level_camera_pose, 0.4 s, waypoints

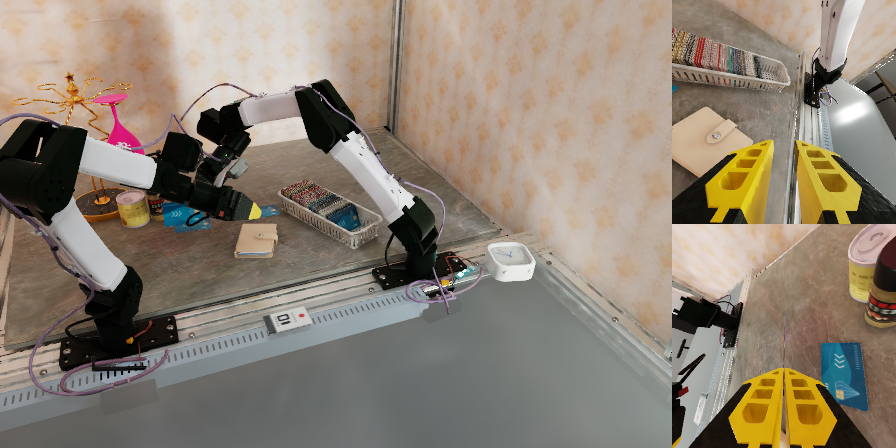R -325 600 1071, -54 58 -61, -30 55 78, 1. L -169 562 940, 86 47 21, 43 -44 -79, 21. Camera 694, 0 53 85, 100 0 0
R419650518446558439470555578001 L458640485586547521543456421021

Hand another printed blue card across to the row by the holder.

R418657517448559438472557577000 L457641485585547522544456422022
